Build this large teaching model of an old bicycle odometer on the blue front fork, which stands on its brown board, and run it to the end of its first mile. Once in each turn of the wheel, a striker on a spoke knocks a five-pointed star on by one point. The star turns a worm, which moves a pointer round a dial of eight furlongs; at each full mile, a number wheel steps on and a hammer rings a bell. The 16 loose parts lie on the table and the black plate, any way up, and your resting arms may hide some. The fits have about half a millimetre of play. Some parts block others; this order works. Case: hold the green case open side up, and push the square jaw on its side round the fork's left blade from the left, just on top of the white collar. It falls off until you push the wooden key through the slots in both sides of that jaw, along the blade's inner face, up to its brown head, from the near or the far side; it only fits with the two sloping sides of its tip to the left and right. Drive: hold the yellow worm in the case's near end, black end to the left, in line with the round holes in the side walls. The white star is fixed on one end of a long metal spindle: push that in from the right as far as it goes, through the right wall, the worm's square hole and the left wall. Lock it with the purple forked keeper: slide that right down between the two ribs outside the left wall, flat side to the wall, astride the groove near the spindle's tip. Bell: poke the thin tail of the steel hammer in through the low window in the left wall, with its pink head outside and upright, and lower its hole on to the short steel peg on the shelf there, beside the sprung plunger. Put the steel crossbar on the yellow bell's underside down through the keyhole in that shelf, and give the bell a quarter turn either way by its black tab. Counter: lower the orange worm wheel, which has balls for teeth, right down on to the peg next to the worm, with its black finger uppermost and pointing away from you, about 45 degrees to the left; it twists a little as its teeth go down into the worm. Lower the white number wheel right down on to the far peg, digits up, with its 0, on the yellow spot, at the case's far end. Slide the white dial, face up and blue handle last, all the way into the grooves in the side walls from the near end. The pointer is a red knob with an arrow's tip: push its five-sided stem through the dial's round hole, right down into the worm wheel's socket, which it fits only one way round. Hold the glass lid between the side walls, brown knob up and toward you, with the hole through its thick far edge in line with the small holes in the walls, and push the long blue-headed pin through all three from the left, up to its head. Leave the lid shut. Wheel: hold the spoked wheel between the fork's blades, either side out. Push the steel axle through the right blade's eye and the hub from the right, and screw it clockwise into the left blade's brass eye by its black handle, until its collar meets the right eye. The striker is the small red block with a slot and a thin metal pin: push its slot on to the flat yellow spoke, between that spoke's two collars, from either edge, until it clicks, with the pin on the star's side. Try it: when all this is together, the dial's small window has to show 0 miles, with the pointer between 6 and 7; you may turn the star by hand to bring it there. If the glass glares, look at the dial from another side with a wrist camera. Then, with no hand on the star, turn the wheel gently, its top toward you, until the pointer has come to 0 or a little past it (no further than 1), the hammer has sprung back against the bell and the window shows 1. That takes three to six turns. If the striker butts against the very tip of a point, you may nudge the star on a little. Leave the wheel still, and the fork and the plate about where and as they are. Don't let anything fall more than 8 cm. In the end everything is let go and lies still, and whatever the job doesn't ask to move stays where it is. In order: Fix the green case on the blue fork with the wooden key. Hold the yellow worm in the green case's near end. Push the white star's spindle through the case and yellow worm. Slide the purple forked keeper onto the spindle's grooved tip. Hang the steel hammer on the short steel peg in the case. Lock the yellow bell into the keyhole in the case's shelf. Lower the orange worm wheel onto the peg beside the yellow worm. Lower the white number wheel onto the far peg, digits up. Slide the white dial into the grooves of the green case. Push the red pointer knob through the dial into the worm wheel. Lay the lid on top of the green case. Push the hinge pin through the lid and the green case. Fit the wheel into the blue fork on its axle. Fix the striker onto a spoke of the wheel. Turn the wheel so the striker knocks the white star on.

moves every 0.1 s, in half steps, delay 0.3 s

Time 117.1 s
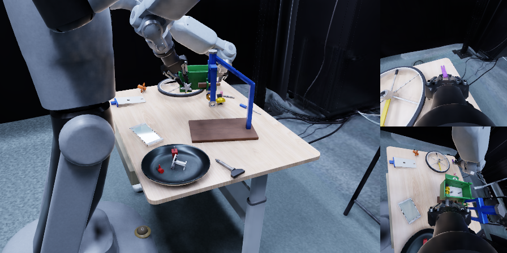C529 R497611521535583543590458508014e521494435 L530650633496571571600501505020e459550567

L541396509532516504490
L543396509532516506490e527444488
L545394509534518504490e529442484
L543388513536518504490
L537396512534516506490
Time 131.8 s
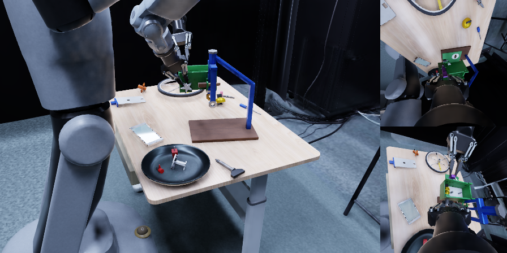C529 R497611521535583543590458508014e521494436 L494599542515569429598483504019e403506595

L500500500
L500500500
hold
hold
R500500500498500500514 L500502500500500500514
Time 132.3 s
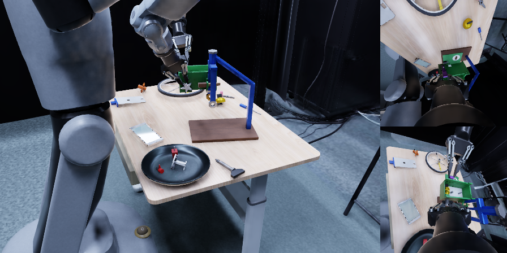C529 R497611521535583543590458508014e520494436 L494601542515569429598483504019e403508595

R500500500498500500512 L500502500500500500513
R500500500500500500510 L500500500500500500510
R496502496
R494502496
R494502496
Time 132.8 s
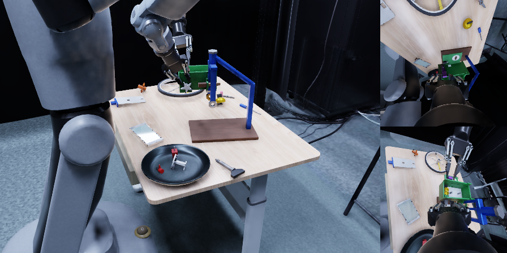C529 R498610521535583543590457508024e520494436 L494601542515568429598483504029e403508595

R494504496
R494504494
R494502494
R494504494
R494504496
R494504496
R496502496
R494502496
R494504496
R494504496
R494502496
R494502496
R494504496
R494504496
R494502496
R494502496
R494504496
R494504496
R494504496
R494502496
R494502496
R496502496
R496502496
R496502496
R494502496
R494502496
R496502498
R498502498
R498502498
R487480487
R478456475
R482446475496500506475
R488452477493500511475
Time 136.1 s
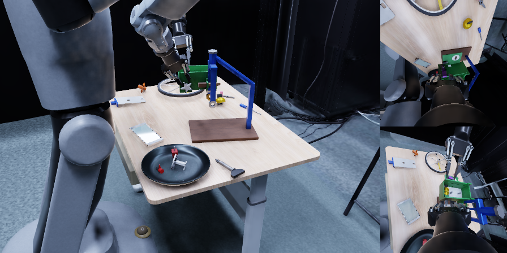C529 R497610521535583543590458508025e520493435 L494601542515569429598483504030e403508595

R509472491491502519486
R522492501490504525500
R539498507489506523500e483460485
R533498508491504519500e476452504
R534496506491504513500
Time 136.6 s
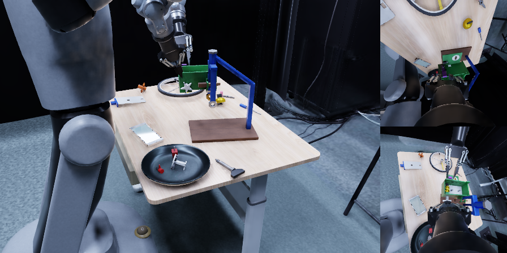C529 R495601515525590537595469510000e519485426 L494601542515569429598483504030e403508595

R520500503494504506500
R516500505496504506500e481468515
R510502499495502510500e473460520
R520498503496502506500
R518500503496502506500
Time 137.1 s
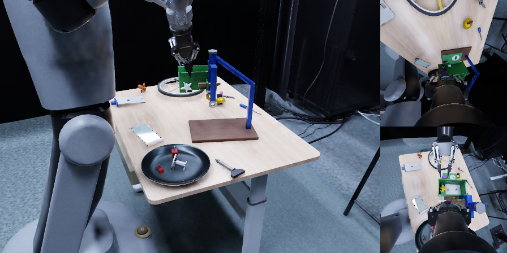C529 R500601517513595530598484509000e517480424 L494601542515569429598483504030e403508595

R512502499495502508500e481476519
R512502499495502508500e476468526
R514498501
R508500501
hold
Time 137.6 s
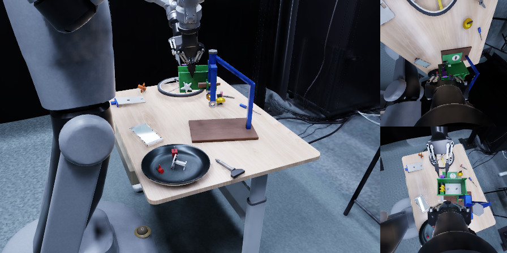C529 R502602517505597526599493508000e513474428 L494601542515569429598483504030e403508595

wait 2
R498506498
R498510500
R500512498
R500510498e487486515
R500510500e485484517
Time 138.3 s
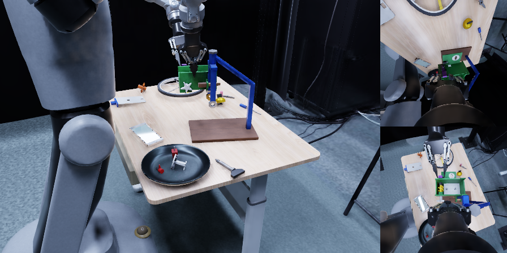C529 R504602517505597525599493508000e511472430 L494601542515569429598483504030e403508595

R502508500
R502510500
R500508500
R498510498
R496510498
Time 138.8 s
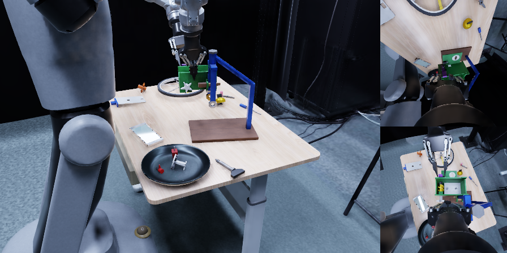C529 R504605517505597525599493508000e510471433 L494601542515569429598483504030e403508595

R494510498
R490504499
R488500497
R488496497
R488494499
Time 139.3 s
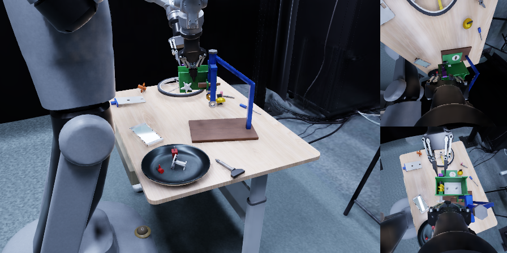C529 R503606517505597525599493508000e510472434 L494601542515569429598483504030e403508595

R488494501
R486496501
R486498499
R486498499
R486498499
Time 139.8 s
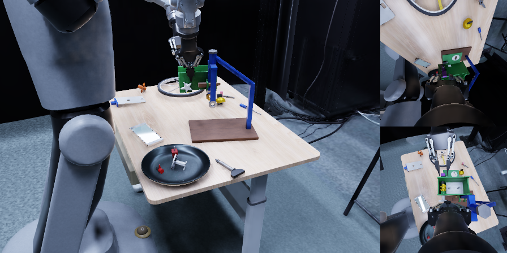C529 R501606517505597525599493508000e509471434 L494601542515569429598483504030e403508595

R486500501
R488502499
R488502499
R490502499
R494500500
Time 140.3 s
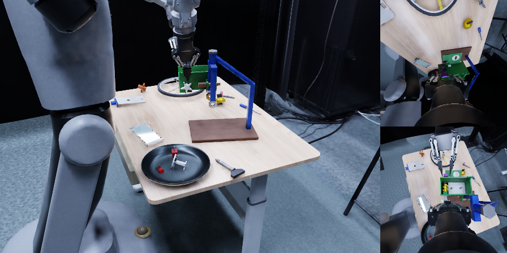C529 R498606517505597525599493508000e509471434 L494601542515569429598483504030e403508595

hold
hold
R500476500 L496478524
R502454500 L491454549498498500500
R502466472501500486500 L506460556490486501500
R496490440500500474500 L515478545482478505500
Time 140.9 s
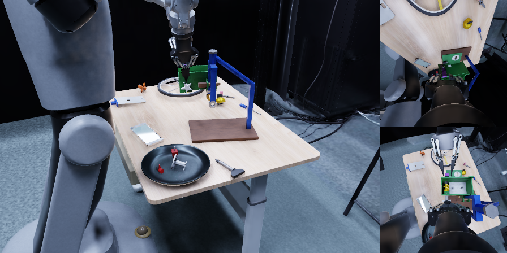C529 R497605516505597525599493508000e508470434 L493601543514568429599484504030e403508595

R482504439497498482500 L508494530486482507500
R484508441497498482500e495492492 L510498527488482505500
R492510434496500474500e502500498 L512496523482478507500
R482512437497500480500 L508502524484480507500
R482510467498498494500 L510502527484478507500
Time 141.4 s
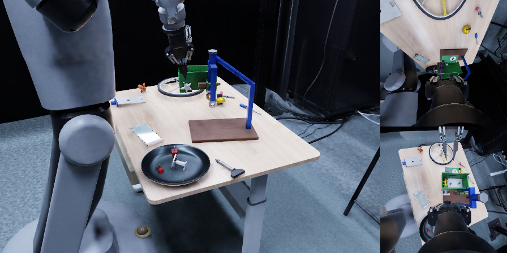C529 R497600508519595525597479507000e504463431 L495593552521561424598488517030e399509595

R493504488e515514489 L514498531479474509500
Re519518487 L512498535477472510500
L512500535477470510500
L514498535477470510500
L514498535477470510500
